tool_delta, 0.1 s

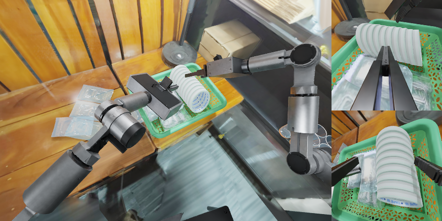R 172 436 404, -60 72 36, 79 44 43, 92. L 92 453 355, 59 49 64, 74 0 -68, 0. Camera 559, 11 87 49, 99 -12 0

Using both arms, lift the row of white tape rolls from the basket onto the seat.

R498504504500500502500 L493500501499499500500
